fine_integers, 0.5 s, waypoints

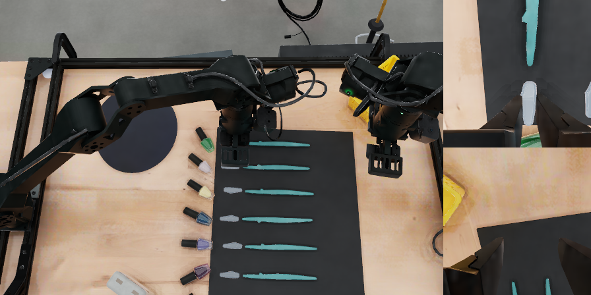R 125 -262 104, -1 -3 -100, -98 17 1, 40. L 169 13 27, -2 3 -100, -100 3 2, 8. Camera -192 23 887, 37 2 -93, 1 -100 -2
12488,-26171,10355,20013,-23853,223,3987,16896,1303,2714,-21859,22508,498,762

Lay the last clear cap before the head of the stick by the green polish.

12493,-26163,10363,20003,-23847,225,4034,16893,1287,1603,-21816,22544,498,272
